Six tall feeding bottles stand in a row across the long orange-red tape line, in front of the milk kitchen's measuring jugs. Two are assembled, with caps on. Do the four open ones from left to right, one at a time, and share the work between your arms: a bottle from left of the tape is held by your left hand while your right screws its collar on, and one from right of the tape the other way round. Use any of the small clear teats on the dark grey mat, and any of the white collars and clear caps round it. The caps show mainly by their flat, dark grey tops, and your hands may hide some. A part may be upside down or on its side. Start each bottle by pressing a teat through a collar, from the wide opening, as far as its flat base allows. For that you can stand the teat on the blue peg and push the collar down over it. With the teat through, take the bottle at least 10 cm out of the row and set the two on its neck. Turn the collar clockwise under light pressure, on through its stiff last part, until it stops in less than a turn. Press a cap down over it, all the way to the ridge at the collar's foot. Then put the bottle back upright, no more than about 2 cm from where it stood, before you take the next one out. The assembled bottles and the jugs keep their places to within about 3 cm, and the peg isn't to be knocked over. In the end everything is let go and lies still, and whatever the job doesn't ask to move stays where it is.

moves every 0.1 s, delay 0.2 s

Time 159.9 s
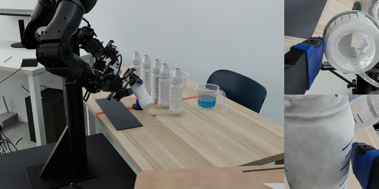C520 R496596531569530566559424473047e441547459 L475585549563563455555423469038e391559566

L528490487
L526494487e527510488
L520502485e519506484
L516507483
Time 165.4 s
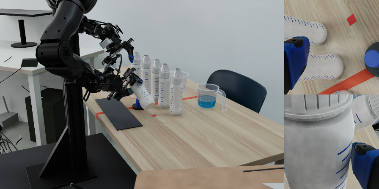C520 R496595531569529566559424473047e441547459 L482587564549562439416552487059e410540613

L492525541503463526500
L494521537502464524500
L494521535502466523500
L495522535501465524500
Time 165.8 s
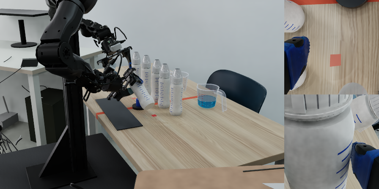C520 R496595531569529566559424473047e441547459 L479597581546583468421522443059e408540612

L497522536501463524500
L500520529501470519500
L503519521501477514500
L504516511500486508500
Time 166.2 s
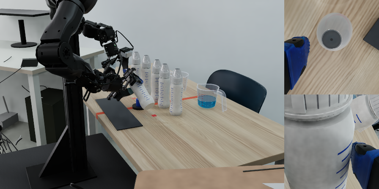C520 R496595531569529566559424473047e441547459 L476606593529595488448504415059e410543611

L505511504499493503500
L504505500
L502501500
hold
